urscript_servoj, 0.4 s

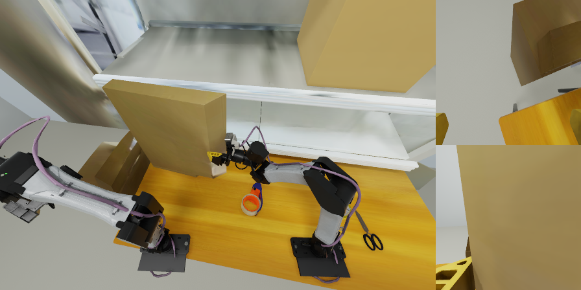R joints 45 109 60 60 -31 5, 313 120 261, 24 96 16, 97 -24 0, 55. L joints 78 75 100 -81 5 11, 76 580 334, 21 52 -83, 91 -42 -3, 94. Camera -108 73 800, 63 3 -78, 3 -100 -2
servoj([0.7794, 1.9077, 1.0437, 1.0532, -0.5409, 0.0934]) # right
rq_move(106) # right
servoj([1.3540, 1.3093, 1.7467, -1.4220, 0.0922, 0.1972]) # left
rq_move(0) # left

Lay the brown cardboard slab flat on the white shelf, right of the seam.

servoj([0.7759, 1.8620, 1.0545, 1.0886, -0.5491, 0.0930]) # right
rq_move(216) # right
